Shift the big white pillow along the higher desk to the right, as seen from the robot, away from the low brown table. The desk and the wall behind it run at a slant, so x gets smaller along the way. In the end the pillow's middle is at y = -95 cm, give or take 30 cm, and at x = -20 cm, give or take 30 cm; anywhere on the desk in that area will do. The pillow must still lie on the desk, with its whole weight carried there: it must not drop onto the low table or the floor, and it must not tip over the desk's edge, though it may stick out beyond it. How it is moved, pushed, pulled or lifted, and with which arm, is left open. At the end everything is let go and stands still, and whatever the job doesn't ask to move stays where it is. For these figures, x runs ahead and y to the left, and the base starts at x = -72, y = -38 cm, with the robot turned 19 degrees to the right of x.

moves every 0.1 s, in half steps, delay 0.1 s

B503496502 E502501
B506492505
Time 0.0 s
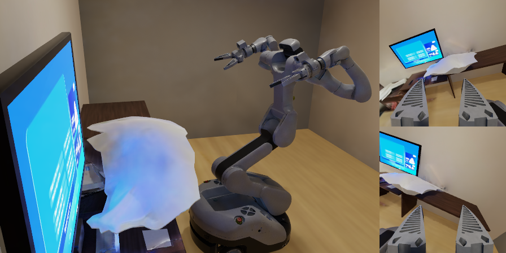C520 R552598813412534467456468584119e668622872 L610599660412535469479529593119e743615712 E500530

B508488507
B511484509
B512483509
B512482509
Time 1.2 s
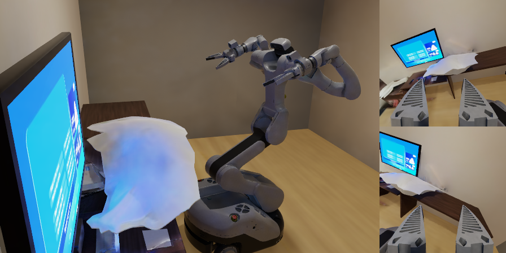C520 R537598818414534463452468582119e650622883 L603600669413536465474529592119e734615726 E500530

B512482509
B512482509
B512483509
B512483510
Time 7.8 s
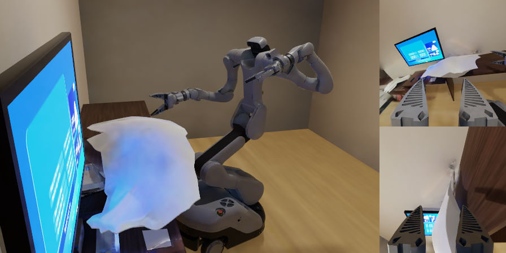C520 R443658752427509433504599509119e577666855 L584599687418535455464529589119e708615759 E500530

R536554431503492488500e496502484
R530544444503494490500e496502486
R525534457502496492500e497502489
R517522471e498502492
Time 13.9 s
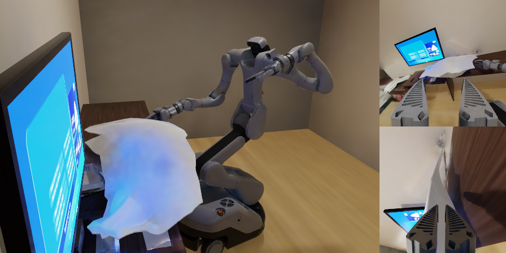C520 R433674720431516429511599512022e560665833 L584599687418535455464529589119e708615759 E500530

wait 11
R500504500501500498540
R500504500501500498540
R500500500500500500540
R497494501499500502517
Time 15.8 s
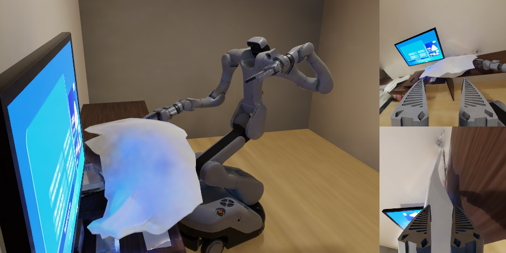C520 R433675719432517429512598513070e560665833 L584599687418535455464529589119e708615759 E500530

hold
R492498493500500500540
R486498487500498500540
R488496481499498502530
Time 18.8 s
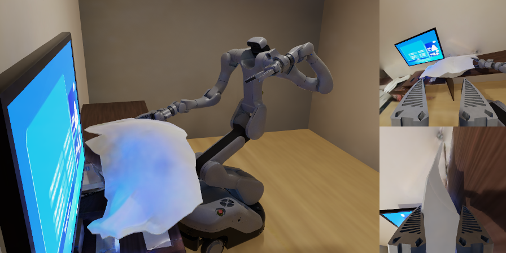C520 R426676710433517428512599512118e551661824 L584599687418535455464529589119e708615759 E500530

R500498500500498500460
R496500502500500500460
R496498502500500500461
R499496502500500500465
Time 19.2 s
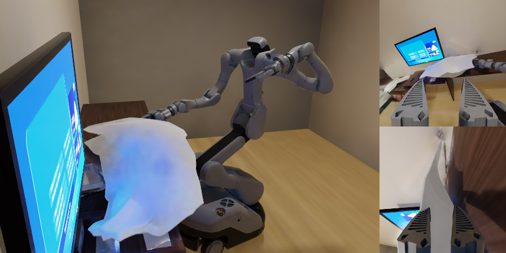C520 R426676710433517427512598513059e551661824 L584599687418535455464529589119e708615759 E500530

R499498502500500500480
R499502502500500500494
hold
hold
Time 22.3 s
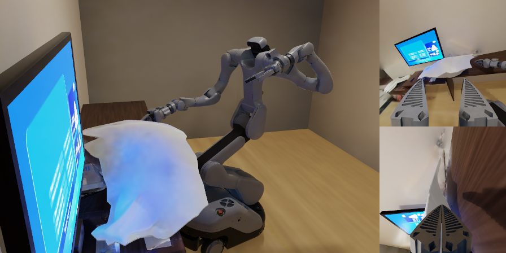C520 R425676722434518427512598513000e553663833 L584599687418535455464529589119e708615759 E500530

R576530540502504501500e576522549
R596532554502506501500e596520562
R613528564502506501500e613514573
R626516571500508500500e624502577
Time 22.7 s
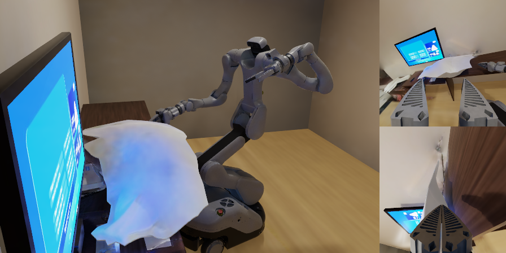C520 R440679730431517429510599513000e567666842 L584599687418535455464529589119e708615759 E500530

R628502579498510499500e630490583
R626486582498510499500e630476583
R617472584499510497500e625462580
R605460582498510496500e615452574
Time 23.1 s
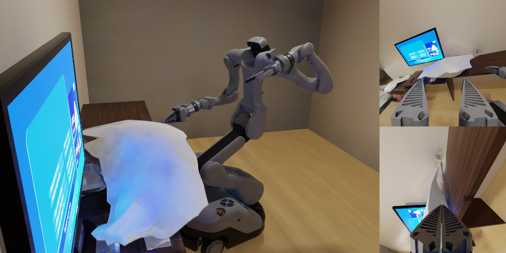C520 R463676746427515434510599511000e591663858 L584599687418535455464529589119e708615759 E500530

R589454577495510497500e600448563
R568456570497510498500e583450553
R547464555498508499500e559458539
R526478536e535472523
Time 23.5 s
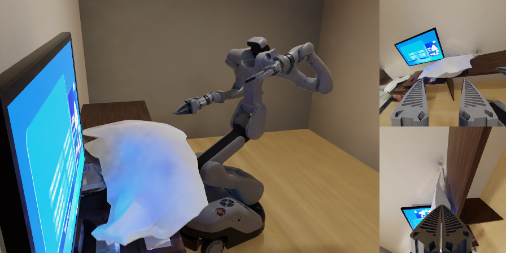C520 R480665760423515438513599508000e610655869 L584599687418535455464529589119e708615759 E500530

R510492519e516488509
R502496508
R501496503
R499496502
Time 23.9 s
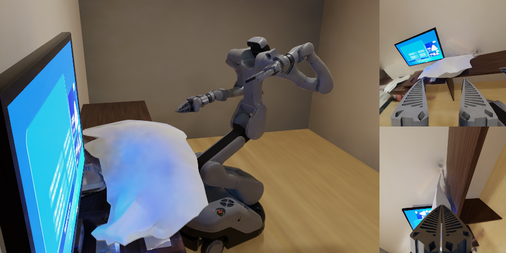C520 R481665762422515439513599508000e613652871 L584599687418535455464529589119e708615759 E500530

R499496502
R499496502
R499496502
hold
B501504495
B500509491
B500514487
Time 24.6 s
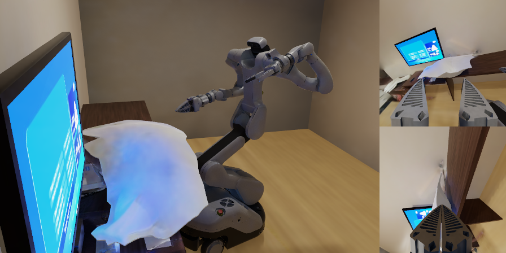C520 R481664762422515439513599508000e613652871 L584599686418535455464529589119e708615758 E500530

B500518485
B499520484
B498521483
B498521483
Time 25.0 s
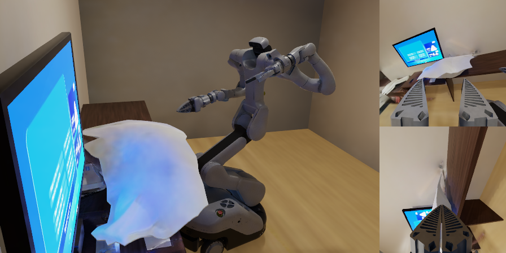C520 R483664761420515441513599507000e619652865 L583599682416535458467529590119e710615750 E500530

B498522484
B498522484
B498522484
B497521484
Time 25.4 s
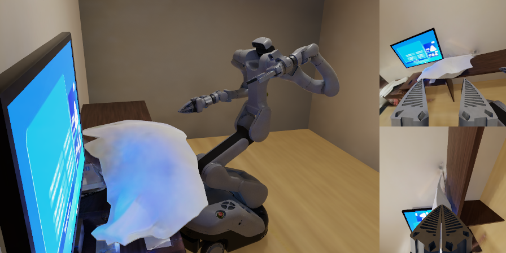C520 R486664759418515444513599507000e625652859 L583599676415535461470529591119e712615740 E500530

B497521483
B497521483
B498521484
B498521484
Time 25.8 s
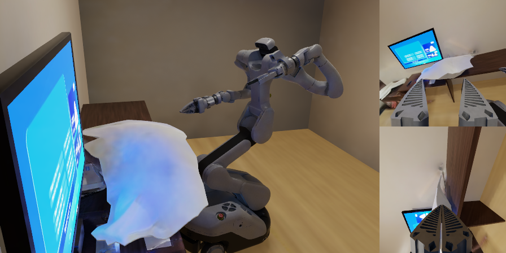C520 R489664757416515447513599506000e631652852 L583599671414535464473529592119e714615731 E500530

B498521484
B498521484
B497521484
B497521484
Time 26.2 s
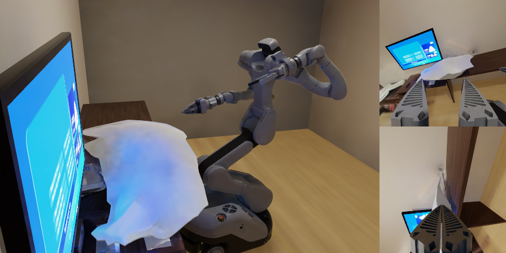C520 R491664755415515449513599506000e635652847 L583599667413535466476529593119e715615723 E500530

B497521484
B497521484
B498521483
B498521483
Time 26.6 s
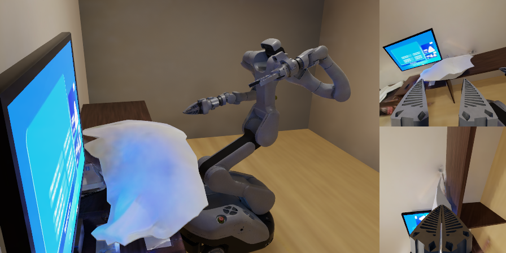C520 R494664753413515452514599505000e642652839 L583599661412535469479529593119e717615712 E500530

B498522484
B497522484
B497522484
B497521484
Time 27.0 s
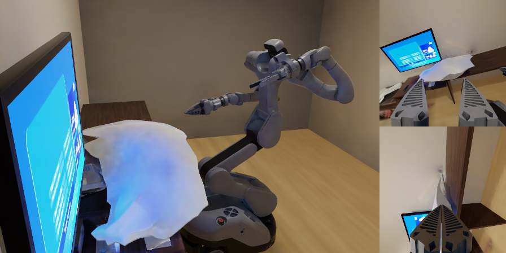C520 R496664751412515455514599505000e646652833 L582599657411535472482529594119e718615704 E500530

B497521483
B498521484
B498521484
B498521484
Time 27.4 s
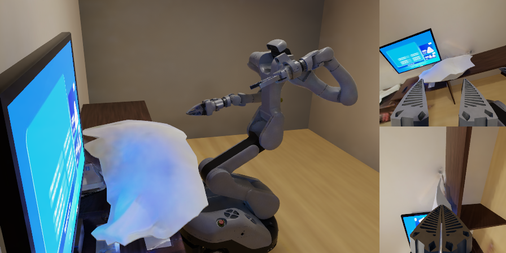C520 R499664748410515458514599505000e652652824 L582599651410535475485529595119e719615693 E500530

B498521484
B498521483
B498521483
B498521484
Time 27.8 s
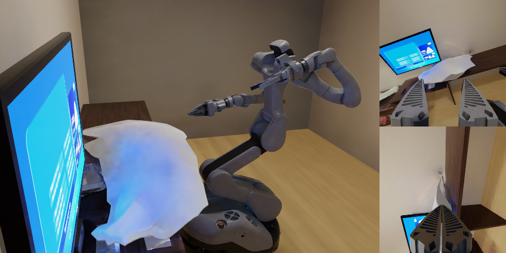C520 R501664746409515461514599504000e657652817 L581599646409535478488529595119e719615684 E500530

B498521484
B498521484
B498521484
B498521484
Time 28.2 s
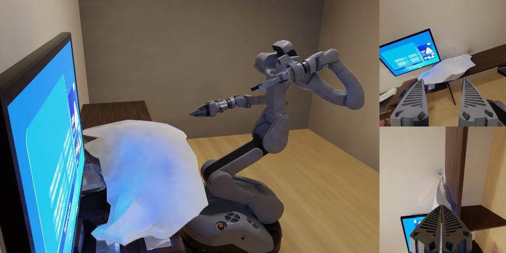C520 R503664744408515464514599504000e661652811 L580599642409535481491529595119e719615675 E500530

B499521484
B499521483
B499521483
B500521484
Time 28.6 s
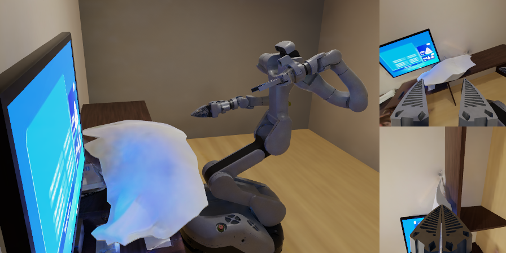C520 R506664742407515467514599503000e665652803 L579599637408535484494529596119e720615666 E500530

B500521484
B500522484
B500522484
B500522484
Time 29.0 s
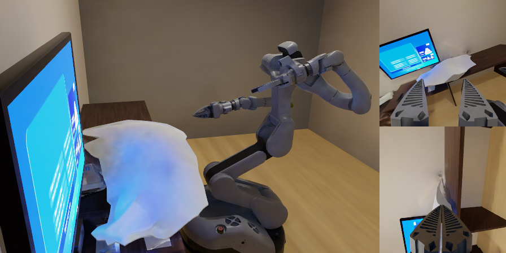C520 R508664739406515470514599503000e670652794 L577599631407535487498529596119e719615655 E500530

B500522484
B500521484
B500521483
B500521483
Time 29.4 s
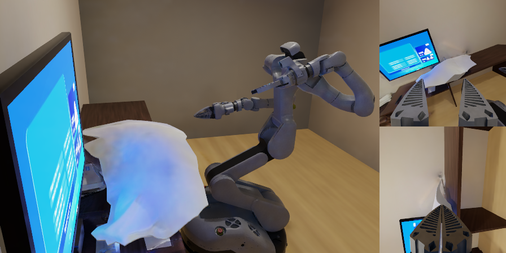C520 R510664736405515473515599502000e673652787 L576599627407535490500529596119e718615647 E500530

B500521483
B500521484
B500522484
B500522484
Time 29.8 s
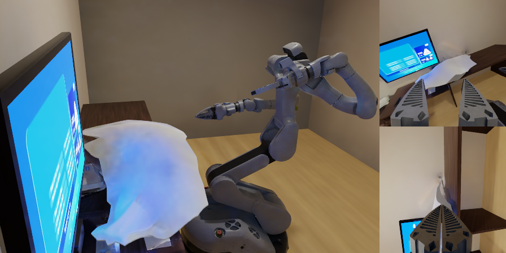C520 R512664733404515477515599502000e677652778 L574599622407535493504529596119e717615636 E500530

B500522484
B500522484
B500521484
B500521484
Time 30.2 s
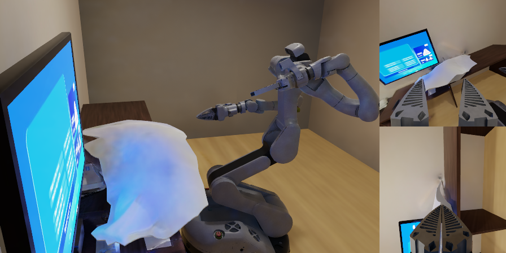C520 R514664730403515480515599501000e680652770 L572599617407535496507529596119e715615627 E500530

B500521484
B500521484
B500522484
B500522483
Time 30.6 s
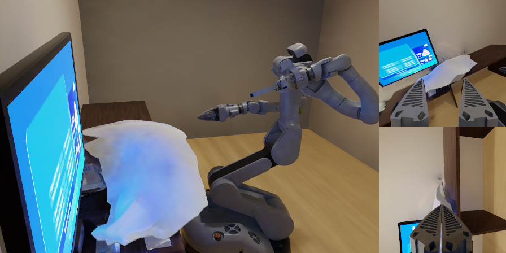C520 R515664728403515483515599501000e683652762 L570599612407535499510529595119e713615617 E500530

B500522483
B500522483
B500522484
B500521484
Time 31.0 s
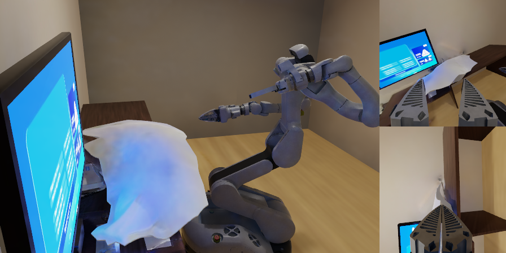C520 R517664725402515486515599500000e685652753 L568599608407535502513529595119e711615608 E500530

B500521484
B500521484
B500521484
B500522484
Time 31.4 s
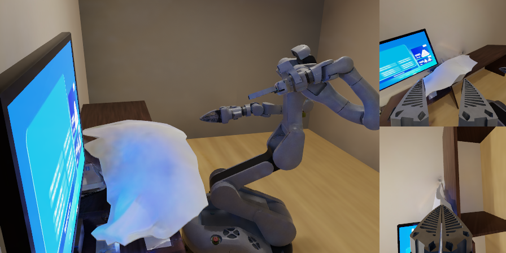C520 R518664722402515489515599500000e687652746 L566599604407535505516529594119e709615600 E500530

B500522483
B500522483
B500522484
B500522484
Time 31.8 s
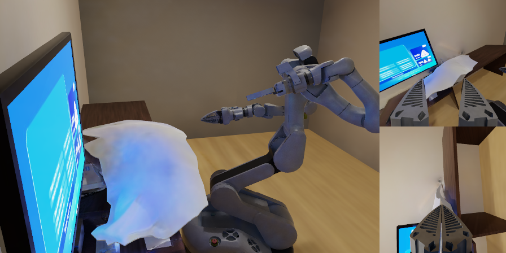C520 R519664719401515492515599499000e689652737 L563599599407535508519529594119e706615591 E500530

B500522484
B500522484
B499521484
B499521484
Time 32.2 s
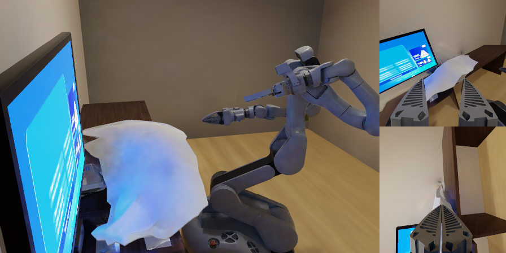C520 R521664716401515496515599499000e691652727 L560599594407535511522529593119e703615581 E500530

B499521483
B500522483
B500522484
B500522484
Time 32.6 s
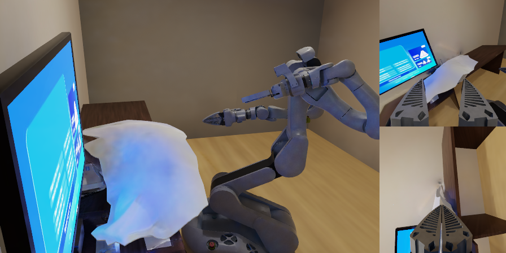C520 R522664713401515499515599498000e693652719 L557599590408535515526529592119e700615572 E500530

B500522484
B500522484
B500522484
B499522484
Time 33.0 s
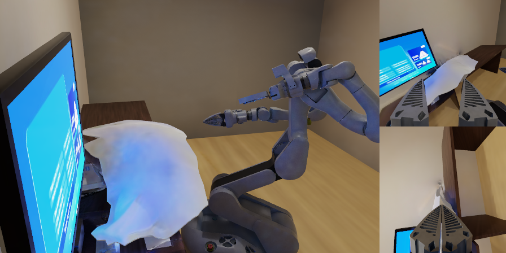C520 R523664709401515502515599498000e694652710 L554599586408535517528529591119e696615563 E500530

B499522483
B499521483
B500521483
B500521484
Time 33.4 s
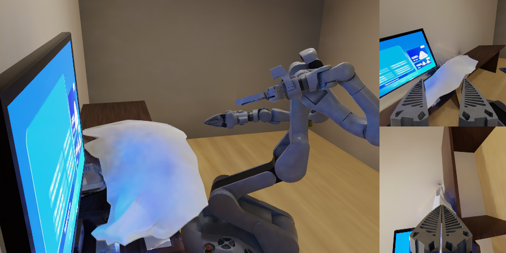C520 R524664706401515505514599497000e695652701 L551599581409535521532529590119e692615554 E500530

B500522484
B500522484
B499522484
B499522484
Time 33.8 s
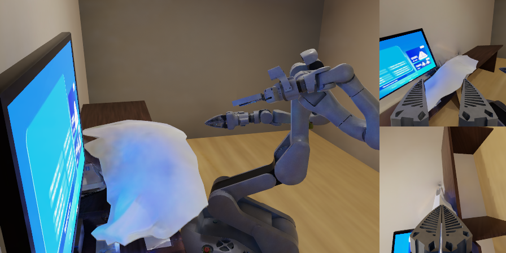C520 R524664703401515508514599497000e695652694 L548599578409535523534529590119e688615546 E500530

B499522484
B499522484
B500522484
B500522483
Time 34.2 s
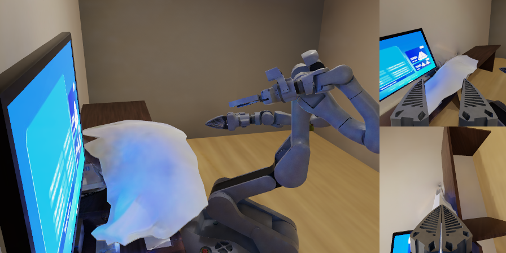C520 R525664700402515512514599497000e695652684 L544599573410535526537529588119e683615537 E500530

B500522483
B500522484
B499522484
B499522484
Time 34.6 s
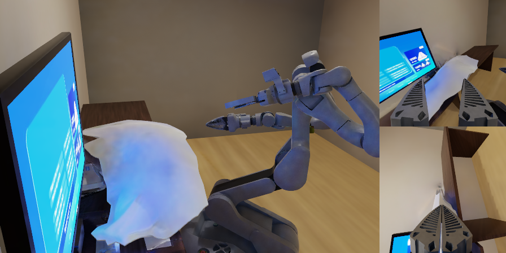C520 R526664697402515515514599496000e695652676 L541599570411535529540529587119e679615529 E500530

B499522484
B499522483
B499522484
B499522484
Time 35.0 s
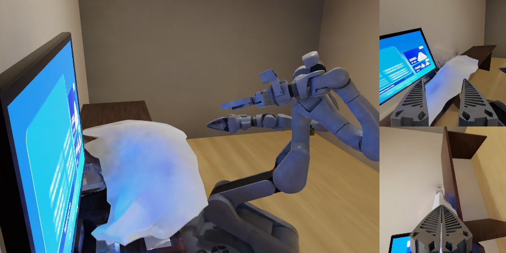C520 R526664693403515518514599496000e695652666 L537599566412535532543529586119e673615520 E500530

B500522484
B500521484
B500517488
B500512493
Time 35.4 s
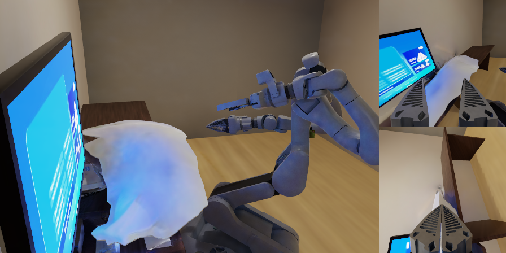C520 R526664690403515521514599495000e694652658 L533599562413535535546529584119e668615513 E500530

B500507497
hold
hold
hold
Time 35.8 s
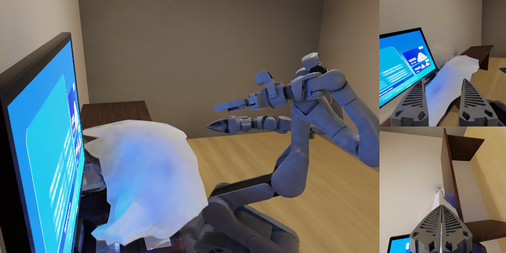C520 R526664689403515522514599495000e694652656 L532599561413535535546529584119e667613511 E500530

hold
L498498473502494495500e509482501
L494502410509482484500e526440501
L491512356512472474500e536408504
L497518373508476476500e529416504
L502514437503488486500e513456501
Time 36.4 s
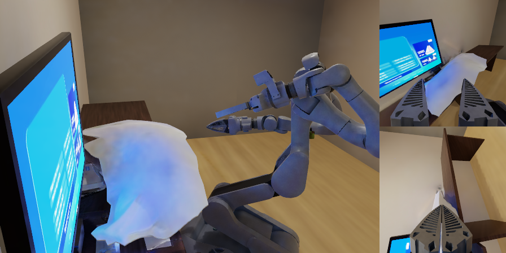C520 R526664689403515522514599495000e694652656 L531600543414543527538519591119e671604511 E500530

L503508484500496496500
L501504497
hold
hold
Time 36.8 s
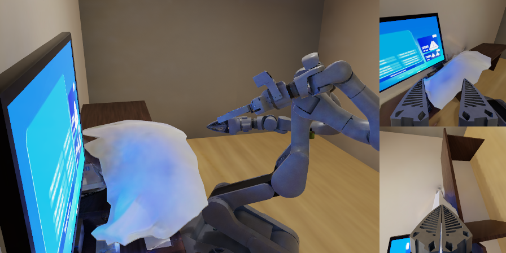C520 R526664689403515522514599495000e694652656 L531601538414546524535517592119e672599511 E500530

L500498500504500500500e499502498
L494486502511502502500e493504494
L487466500521504505500e485508484
L480446499533506507500e479512478
L471434492542506510500e473516474
